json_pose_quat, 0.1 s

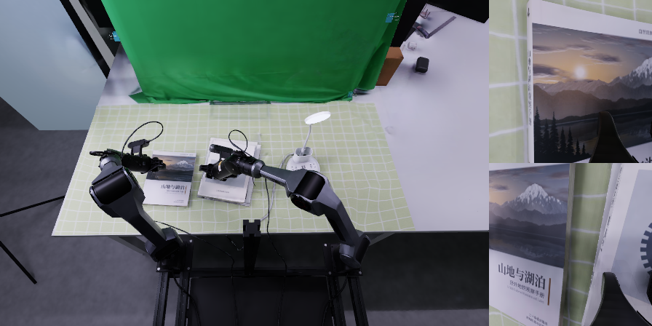R 286 183 55, 19 49 -85, 5 -87 -49, 28. L 315 393 63, 34 -40 -85, -5 -91 41, 33. Camera -166 41 983, 48 1 -88, 2 -100 0
{"right": {"position": [0.286, 0.183, 0.055], "rotation": [0.252, -0.963, 0.001, -0.098], "gripper": 0.028}, "left": {"position": [0.315, 0.393, 0.063], "rotation": [0.211, 0.962, 0.013, 0.176], "gripper": 0.033}}

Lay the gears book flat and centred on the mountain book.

{"right": {"position": [0.290, 0.159, 0.067], "rotation": [0.265, -0.959, 0.005, -0.102], "gripper": 0.027}, "left": {"position": [0.322, 0.361, 0.066], "rotation": [0.213, 0.961, 0.010, 0.174]}}
